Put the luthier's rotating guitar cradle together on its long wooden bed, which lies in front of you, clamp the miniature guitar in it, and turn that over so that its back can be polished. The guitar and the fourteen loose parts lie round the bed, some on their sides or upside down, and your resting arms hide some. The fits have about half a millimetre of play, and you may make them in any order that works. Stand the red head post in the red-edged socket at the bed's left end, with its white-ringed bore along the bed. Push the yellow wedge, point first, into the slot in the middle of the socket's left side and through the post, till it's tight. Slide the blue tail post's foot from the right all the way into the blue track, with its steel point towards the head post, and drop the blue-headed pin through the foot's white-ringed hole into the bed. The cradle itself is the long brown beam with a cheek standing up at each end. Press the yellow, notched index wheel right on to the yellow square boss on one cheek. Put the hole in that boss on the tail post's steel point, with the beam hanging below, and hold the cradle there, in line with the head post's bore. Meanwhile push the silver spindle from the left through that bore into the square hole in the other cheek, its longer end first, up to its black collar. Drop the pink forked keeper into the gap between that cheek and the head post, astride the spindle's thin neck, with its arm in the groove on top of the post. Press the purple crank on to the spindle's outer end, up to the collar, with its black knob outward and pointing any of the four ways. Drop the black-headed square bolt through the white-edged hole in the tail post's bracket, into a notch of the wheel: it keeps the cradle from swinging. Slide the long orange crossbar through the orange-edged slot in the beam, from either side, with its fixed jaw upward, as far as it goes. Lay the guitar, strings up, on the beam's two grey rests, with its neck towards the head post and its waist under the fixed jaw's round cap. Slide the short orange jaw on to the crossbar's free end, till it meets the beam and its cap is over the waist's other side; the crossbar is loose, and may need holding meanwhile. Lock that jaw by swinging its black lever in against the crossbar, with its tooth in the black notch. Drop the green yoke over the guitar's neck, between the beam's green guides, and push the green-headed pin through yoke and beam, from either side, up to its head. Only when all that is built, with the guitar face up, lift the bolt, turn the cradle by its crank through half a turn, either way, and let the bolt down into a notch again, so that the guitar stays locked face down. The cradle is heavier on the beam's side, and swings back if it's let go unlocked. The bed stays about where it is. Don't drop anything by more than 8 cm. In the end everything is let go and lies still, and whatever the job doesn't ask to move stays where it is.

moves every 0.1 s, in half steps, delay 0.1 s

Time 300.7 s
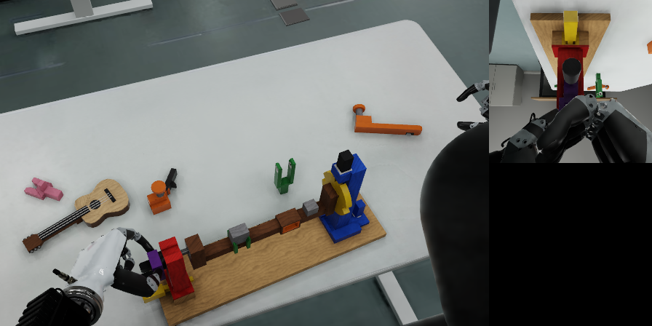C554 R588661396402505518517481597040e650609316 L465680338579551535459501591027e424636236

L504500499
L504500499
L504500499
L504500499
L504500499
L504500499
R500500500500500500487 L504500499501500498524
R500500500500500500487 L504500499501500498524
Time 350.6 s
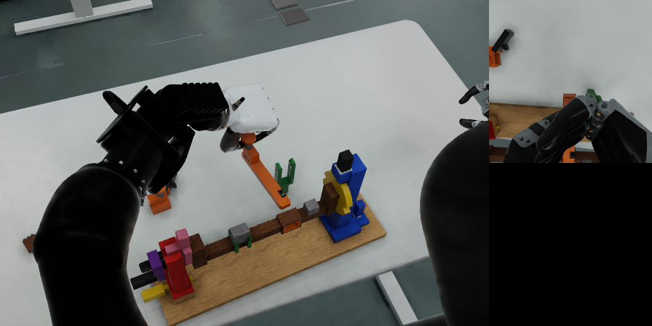C554 R588661396402505519518480596030e651611314 L500681394507600493587497549013e459610313

L508502501508510507491
L511502499510512507491
L511500499510512507491
Re504508493 L509500499508510507491
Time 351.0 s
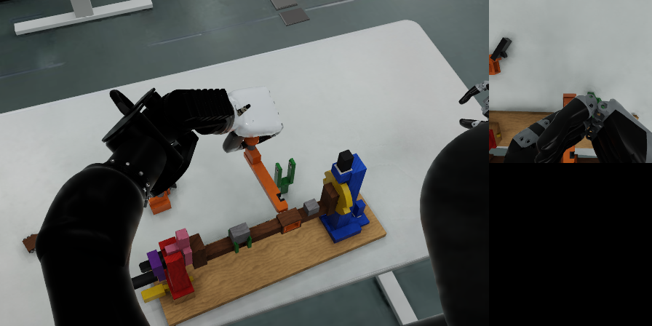C554 R588661396402505519518480596030e651611313 L502682394502600499590499543013e460610313

Re504508493 L504498501505506504491
R503508497
hold
R497494501
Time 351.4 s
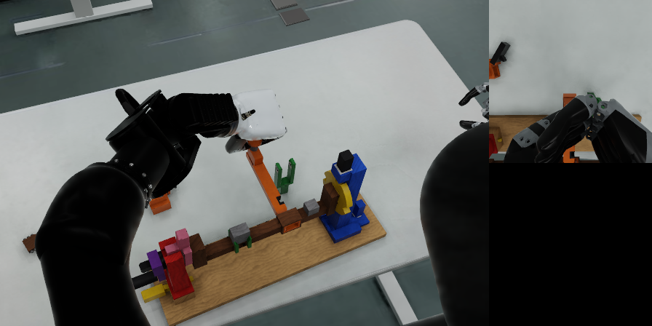C554 R588661396402506519518481596030e651612313 L503682393500600501592499539013e460609313

hold
hold
hold
hold
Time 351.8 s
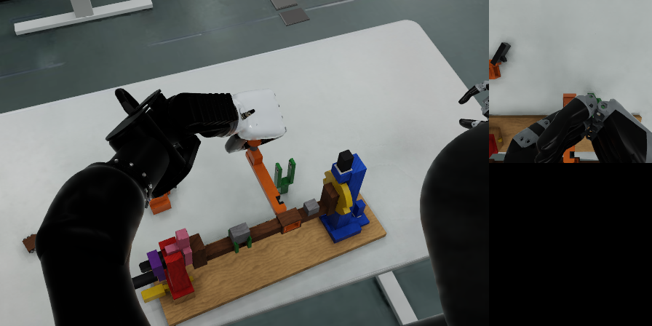C554 R588661396402505519518480596031e651612313 L503682394500600501592500539013e460609313

L500498500501496498491
L501500498502494494491
L500502494501496496491
L500502494
